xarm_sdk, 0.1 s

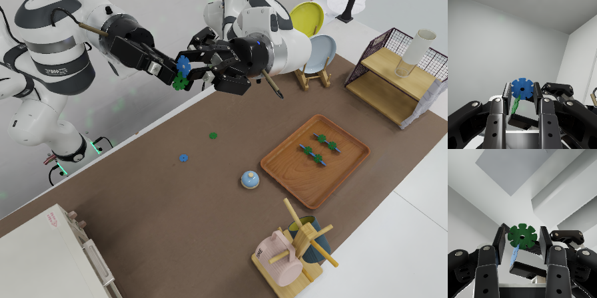R 563 -206 633, 100 5 5, 0 70 -71, 42. L 568 -184 652, 3 -92 40, -95 9 29, 32. Camera 877 -376 957, -42 36 -83, 65 76 -1
right.set_servo_cartesian([563.1, -205.8, 632.8, -85.7, 44.6, -84.1])
right.set_gripper_position(406)
left.set_servo_cartesian([568.4, -184.2, 652.0, 36.1, -60.2, 52.1])
left.set_gripper_position(308)

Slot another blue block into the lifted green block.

right.set_servo_cartesian([563.6, -204.5, 633.8, -85.6, 44.6, -83.8])
right.set_gripper_position(408)
left.set_servo_cartesian([568.3, -184.3, 652.0, 36.1, -60.2, 52.1])
left.set_gripper_position(2)
